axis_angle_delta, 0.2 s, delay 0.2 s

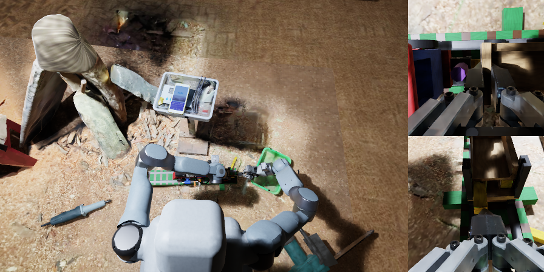R 392 -222 102, -5 81 -58, 100 4 -3, 0. L 404 -80 122, 24 0 -97, 3 -100 0, 8. Camera 25 -30 1568, 40 1 -92, 3 -100 0

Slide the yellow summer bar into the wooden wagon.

right position: -0.2 1.0 -0.1; rotation: -0.84 0.43 -0.33 0.5
left rotation: 0.88 0.31 0.35 0.1; gripper: 0.0
